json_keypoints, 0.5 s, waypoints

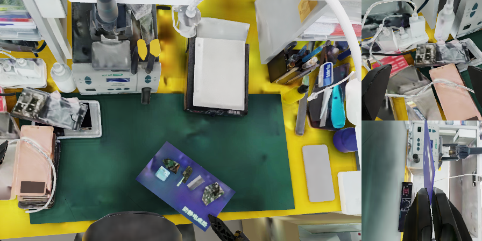R 72 -171 77, 76 65 -4, 2 3 100, 2. L 226 288 184, 78 -27 -56, -33 -94 -1, 82. Camera 145 18 846, 19 -15 -97, 1 -99 15
{"right": {"points": [-19.7, -248.7, 81.7, 71.5, -171.5, 66.4, 72.0, -170.7, 88.4]}, "left": {"points": [131.8, 320.4, 251.3, 208.8, 240.2, 183.3, 242.6, 336.2, 184.6]}}

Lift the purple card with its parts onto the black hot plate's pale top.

{"right": {"points": [131.2, -208.8, 93.8, 250.4, -196.5, 80.9, 250.8, -196.5, 101.5]}, "left": {"points": [131.7, 320.5, 251.4, 208.8, 240.4, 183.3, 242.6, 336.4, 184.8]}}
